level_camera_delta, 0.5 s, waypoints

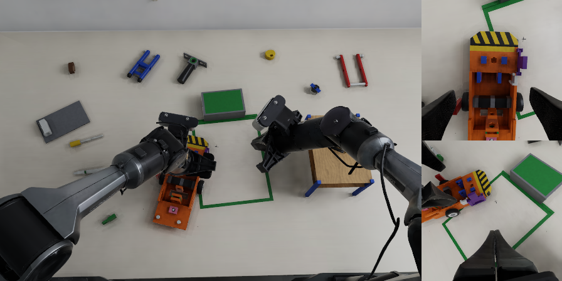R 106 730 316, -56 80 21, 54 16 83, 0. L -65 772 285, 6 97 25, 98 -2 -18, 98. Camera 850, 0 91 41, 100 0 0

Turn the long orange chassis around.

R500500500500500500500 L502525502500504501501
